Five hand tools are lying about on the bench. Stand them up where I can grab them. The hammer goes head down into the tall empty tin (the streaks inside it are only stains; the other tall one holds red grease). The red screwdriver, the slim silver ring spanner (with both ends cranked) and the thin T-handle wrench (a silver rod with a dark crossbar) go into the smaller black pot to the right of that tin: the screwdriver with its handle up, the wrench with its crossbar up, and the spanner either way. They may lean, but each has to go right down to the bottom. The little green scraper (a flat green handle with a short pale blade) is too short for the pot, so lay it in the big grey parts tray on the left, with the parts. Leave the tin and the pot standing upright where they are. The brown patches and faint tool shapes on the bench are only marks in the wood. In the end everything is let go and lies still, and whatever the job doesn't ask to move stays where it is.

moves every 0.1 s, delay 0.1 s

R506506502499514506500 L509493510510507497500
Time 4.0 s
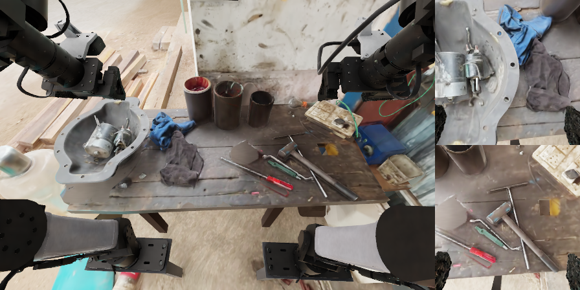C552 R568567335503588547600499494094 L432567340505588548600499492094

R512512505499527512500 L517486520520514494500
R523527505496544519493 L526483520529521490500
R532539506494557523493 L531476517537525488500
R538548503493565525489 L532474513541527487500
R539551500493570524493 L533471513544528487500
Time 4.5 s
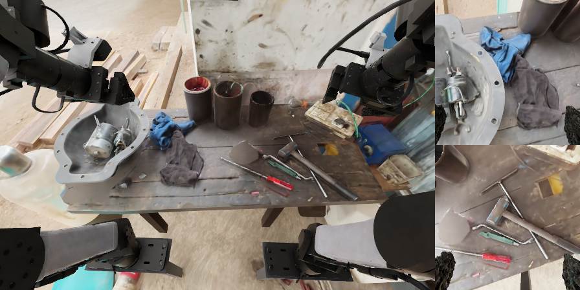C552 R576578335505592538584516449084 L439570343524573564596491474094

R539552495493572522489 L533469514545529487500
R538552492493573520492 L533467513546529488500
R537554487493574518488 L532467510545528489500
R535555483493575516491 L530468506543527490500
R532557478493575514491 L526473502537523491500
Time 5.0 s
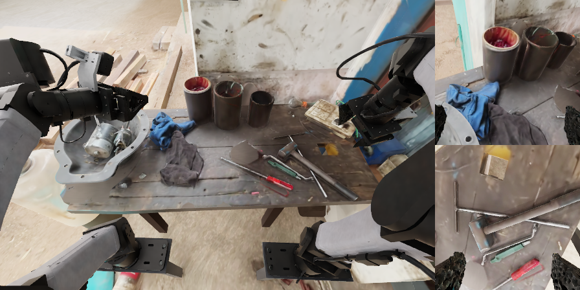C552 R589600330505598520508520402066 L448571347554535577583491446094

R530559475492575512495 L523478500531520492500
R524559471491567509500 L518484497522515494500
R519559470490558507500 L514489496515511496500
R509548472490541505500 L510487496511508498500
R502538476491527504500 L507489496507506499500
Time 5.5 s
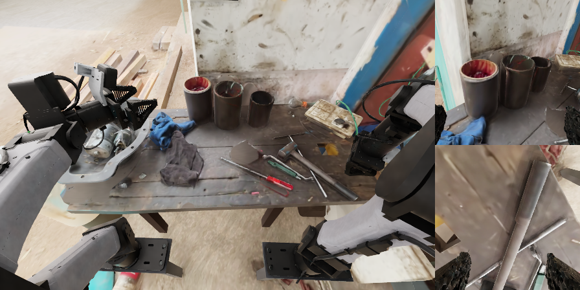C552 R597624320500600505436504423062 L453572348566514574575496434094

R500522484494515502500 L505489497505505499500
R500511489495509501500 L504492497503504499500
R501506492496506500500 L504494497502503499500
R499505491495505501500 L504494497502503499500
R499505490495504501500 L503495497502503499500
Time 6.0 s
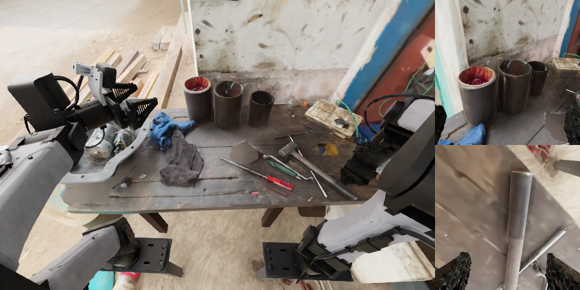C552 R598628318500600505429503430062 L454570347568511572573498432094

R498505489495504502500 L502496498
R497504490495503502500 L501498499
R497503491496502502500
R496501493497501502500
R496501494497500502500
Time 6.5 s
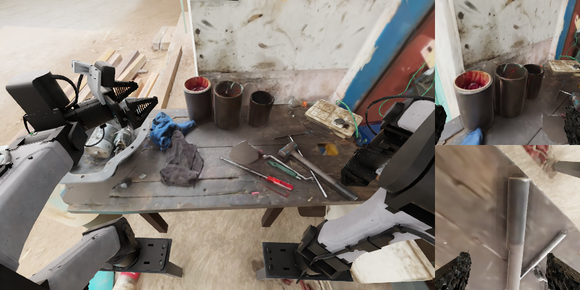C552 R598629317500600502427502432062 L454569347570510571571498430094

R496500495
R497500497
R498500499
hold
hold
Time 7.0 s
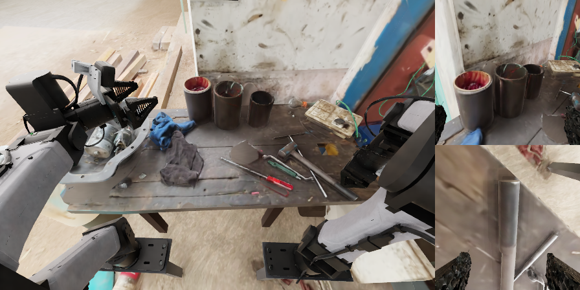C552 R597629315499600500426499432062 L454569347570510571571498430094

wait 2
R504512506503500497500
R508525511506499495500
R506535509505499496500
R506536509504500497500
R507527510504500496500
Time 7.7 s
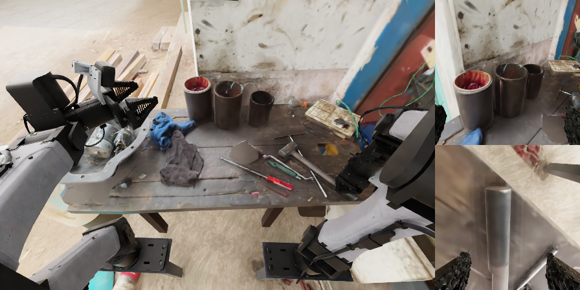C552 R596639313497600497426496432062 L454569347570510571571498430094

R507519510505500496500
R506511509504500497500
R505507507503500498500
R504505507503500498500
R504504507503500498500
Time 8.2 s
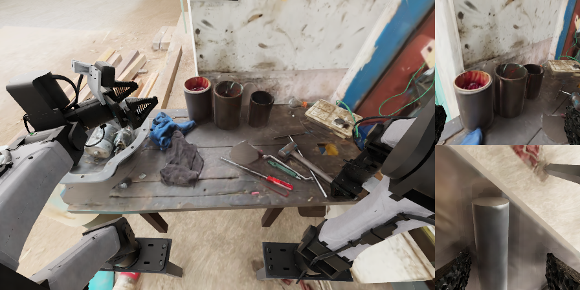C552 R596644313497600497426496433062 L454569347570510571571498430094

R504504507503500498500
R504504507503500498500
R504504507503500498500
R504504507503500498500
R504504507503500498500
R504504507503500498500
R504504507503500498500
R504504507503500498500
R504504507503500498500
R504504507503500498500
R504504507503500498500
R505503508503500498460
R507501509503500498460
R505501508502500498460
R503500505501499499476
R502500505501499500480
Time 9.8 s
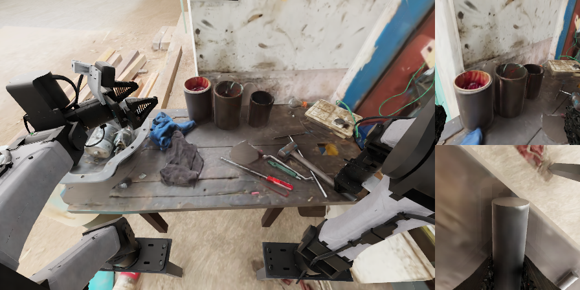C552 R597644314499600499426498433020 L454569347570510571571498430094

R502500505501499500480
R501488495492500495480
R500477484482501490490
R504461491477497484490
R507450497475492481490
R510444508475486478490
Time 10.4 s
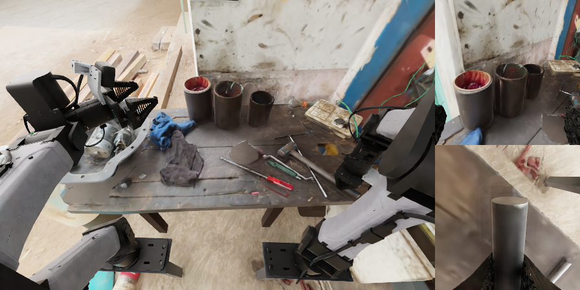C552 R598636316511598485427498431020 L454569347570510571571498430094

R511444516475483477490
R512444527477478475490
R512444534479475473490
R509446541483471471490
R506448547485469470490
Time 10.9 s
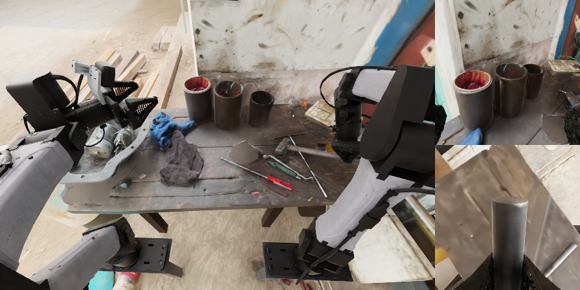C552 R599619332543586472449498414020 L454569347570510571571498430094

R501451550489466470490
R497454553491465470490
R492458552495464470490
R488459554497463470490
R483461551500463471490
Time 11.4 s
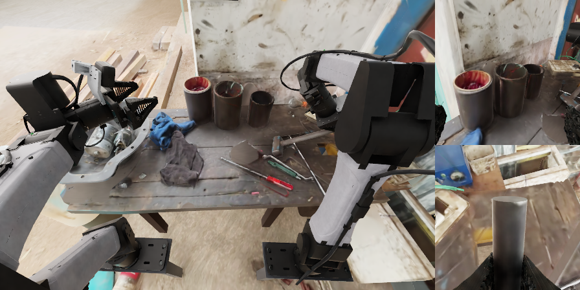C552 R593607353573568493490500400020 L454569347570510571571498430094

R478461546503463472490
R474458536505464475490
R471454529506465477490
R470449523506465479490
R471443519507465479490
